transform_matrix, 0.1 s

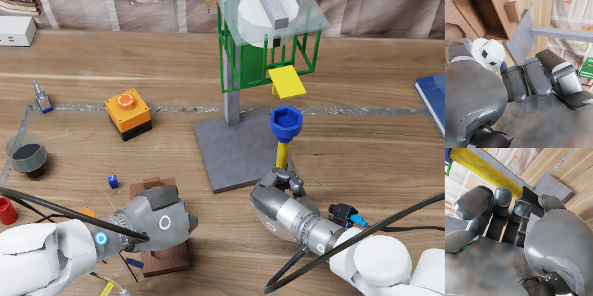R 525 -61 110, 98 -7 -20, -8 -100 -4, 18, tips -45 -146 237, -46 -176 237, -11 -127 172, 11 -127 167, 23 -134 139. L 417 138 120, 65 28 -70, 54 -82 18, 54, tips -78 134 221, -79 202 221, -32 148 127, -13 150 125, 2 166 111. Camera -5 -6 892, 60 6 -80, 7 -100 -2
right matrix: 0.197 -0.082 0.977 0.525 -0.058 -0.996 -0.072 -0.061 0.979 -0.043 -0.201 0.110; gripper: 0.018; thumb: -0.045 -0.146 0.237; index: -0.046 -0.176 0.237; middle: -0.011 -0.127 0.172; ring: 0.011 -0.127 0.167; little: 0.023 -0.134 0.139
left matrix: 0.529 0.543 0.652 0.417 0.497 -0.821 0.280 0.138 0.688 0.176 -0.704 0.120; gripper: 0.054; thumb: -0.078 0.134 0.221; index: -0.079 0.202 0.221; middle: -0.032 0.148 0.127; ring: -0.013 0.150 0.125; little: 0.002 0.166 0.111

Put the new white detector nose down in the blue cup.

right matrix: 0.196 -0.083 0.977 0.525 -0.058 -0.996 -0.073 -0.061 0.979 -0.043 -0.200 0.110; gripper: 0.000; index: -0.045 -0.176 0.237
left matrix: 0.548 0.622 0.559 0.424 0.600 -0.758 0.256 0.140 0.583 0.195 -0.789 0.137; gripper: 0.034; middle: -0.032 0.148 0.128
